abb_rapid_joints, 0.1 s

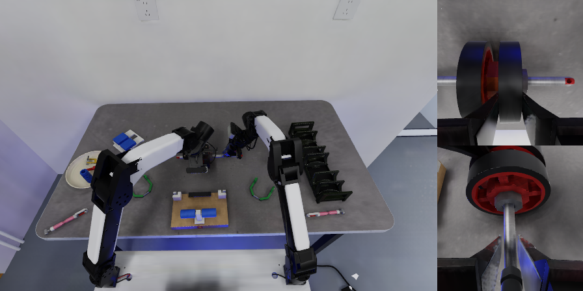R joints 13 142 124 -70 -46 -74, 455 -87 68, -12 71 -70, 98 -1 -19, 16. L joints -38 122 102 -46 -19 143, 430 31 100, 47 1 -88, -4 100 0, 24. Camera -126 -53 815, 64 -1 -76, -1 -100 0
T_ROB_R: MoveAbsJ [12.6,141.7,123.7,-69.7,-46.1,-73.8], vmax, fine, tool0;
T_ROB_R: g_MoveTo 15.9;
T_ROB_L: MoveAbsJ [-38.2,122.2,101.7,-46.4,-18.6,143.2], vmax, fine, tool0;
T_ROB_L: g_MoveTo 23.7;

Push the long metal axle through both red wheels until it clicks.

T_ROB_R: MoveAbsJ [12.7,141.2,123.1,-69.0,-47.0,-73.6], vmax, fine, tool0;
T_ROB_R: g_MoveTo 30.5;
T_ROB_L: g_MoveTo 0.0;
